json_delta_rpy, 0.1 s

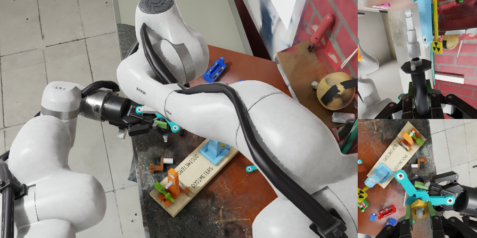R 582 -45 305, -1 0 -100, 16 99 0, 30. L 581 -46 219, -50 -87 0, 87 -50 -1, 23. Camera 2 62 1208, 50 -13 -86, -25 -97 0

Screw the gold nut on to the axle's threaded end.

{"right": {"position": {"x": -0.1, "y": 0.1, "z": -2.8}, "grip": 0.00}, "left": {"grip": 0.00}}
